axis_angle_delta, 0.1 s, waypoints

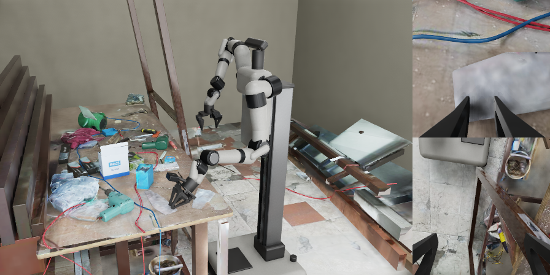R 157 -215 135, -1 0 -100, 99 12 -1, 89. L 533 341 19, 72 5 -69, 7 -100 0, 25. Camera 897 1687 820, -33 -88 -34, -93 36 0

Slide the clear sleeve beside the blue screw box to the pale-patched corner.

right position: 0.0 0.0 0.0; rotation: 0.14 0.52 -0.84 0.2
left position: -2.2 1.8 -0.8; rotation: 0.17 0.52 0.83 2.0; gripper: 2.5
